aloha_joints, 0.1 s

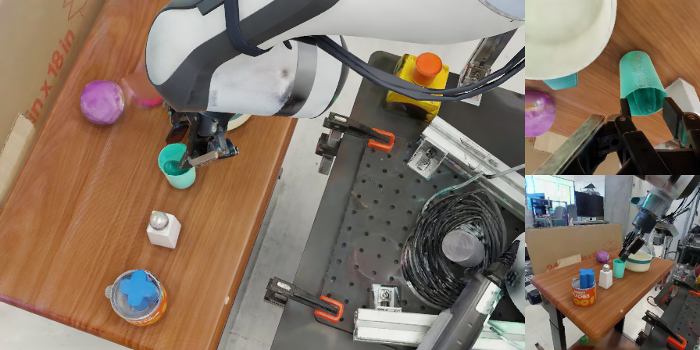R joints 0 10 2 -141 65 157 -105, 522 47 83, 28 37 -88, -74 67 4, 37. Camera 304 309 870, 13 -32 -94, -93 -37 0
[0.004, 0.183, 0.040, -2.455, 1.138, 2.740, -1.829, 0.42]

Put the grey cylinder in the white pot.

[0.015, 0.141, 0.034, -2.482, 1.078, 2.737, -1.756, 0.41]
